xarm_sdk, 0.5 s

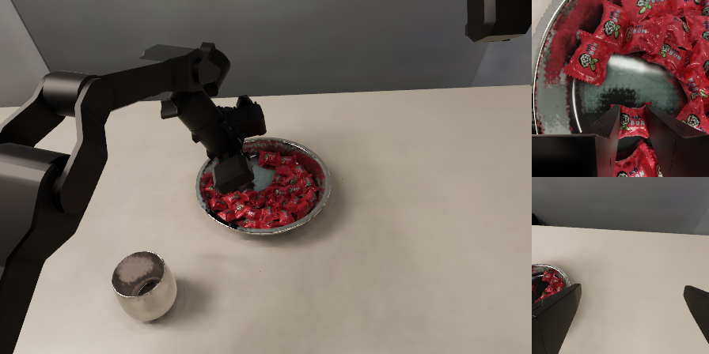R 351 -286 309, 78 0 -63, -1 -100 -1, 86. L 472 11 17, 3 -44 -90, -100 -10 2, 19. Camera 0 16 464, 71 -6 -70, -11 -99 -3
right.set_servo_cartesian([350.6, -285.8, 309.5, -179.2, -50.8, -1.1])
right.set_gripper_position(850)
left.set_servo_cartesian([472.2, 11.4, 17.1, 179.0, -26.1, -84.0])
left.set_gripper_position(184)

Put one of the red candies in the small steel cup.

left.set_servo_cartesian([470.9, 21.9, 40.6, 179.0, -26.2, -84.1])
left.set_gripper_position(136)
